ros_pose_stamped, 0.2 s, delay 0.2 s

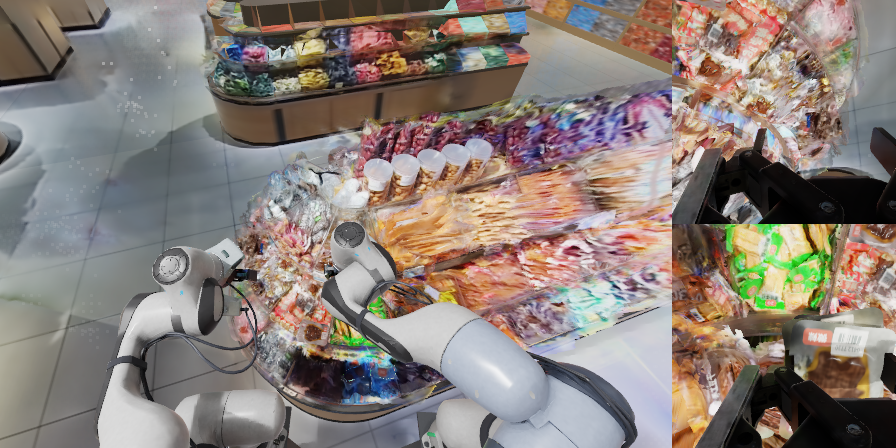R 395 36 378, 25 -1 -97, -7 100 -3, 69. L 344 367 443, 45 -1 -89, -3 100 -3, 88. Camera -94 57 1214, 65 2 -76, 4 -100 0
right_pose: {position: {x: 0.3948, y: 0.0362, z: 0.3777}, orientation: {x: -0.039, y: 0.991, z: -0.012, w: 0.127}}
right_gripper: {position: 0.0687}
left_pose: {position: {x: 0.3439, y: 0.3667, z: 0.4433}, orientation: {x: -0.015, y: 0.972, z: -0.009, w: 0.232}}
left_gripper: {position: 0.0880}

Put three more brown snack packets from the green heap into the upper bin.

right_pose: {position: {x: 0.4671, y: 0.0674, z: 0.3735}, orientation: {x: -0.023, y: 0.991, z: -0.009, w: 0.131}}
right_gripper: {position: 0.0685}
